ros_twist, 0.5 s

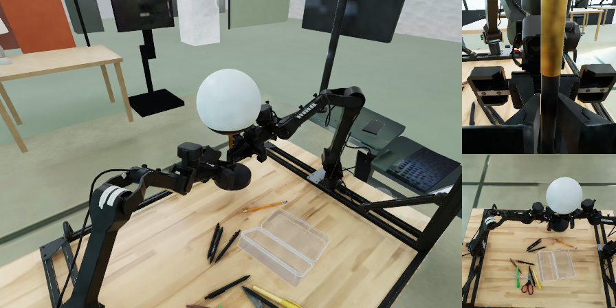R 223 -128 190, 2 98 -19, 100 -3 -4, 13. L 221 -128 144, -2 -98 -20, 100 -2 -3, 13. Camera -359 339 714, 64 -51 -57, -62 -78 0

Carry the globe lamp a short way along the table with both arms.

right_twist: {linear: {x: 0.051, y: -0.061, z: -0.001}, angular: {x: -0.02, y: -0.02, z: -0.02}}
right_gripper: {position: 0.000}
left_twist: {linear: {x: 0.052, y: -0.063, z: 0.001}, angular: {x: 0.01, y: 0.00, z: 0.01}}
left_gripper: {position: 0.000}
